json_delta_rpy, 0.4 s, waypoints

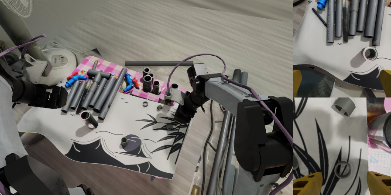R 382 -56 33, 9 32 -94, 97 -24 1, 53. L 276 378 224, 46 1 -89, -2 -100 -1, 94. Camera -11 32 701, 56 7 -83, 12 -99 0

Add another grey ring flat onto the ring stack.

{"right": {"position": {"x": -2.4, "y": 4.9, "z": -15.3}, "rotation": {"roll": 0.7, "pitch": 0.3, "yaw": 0.7}, "grip": 0.57}, "left": {"position": {"x": 0.0, "y": 0.0, "z": 0.1}}}
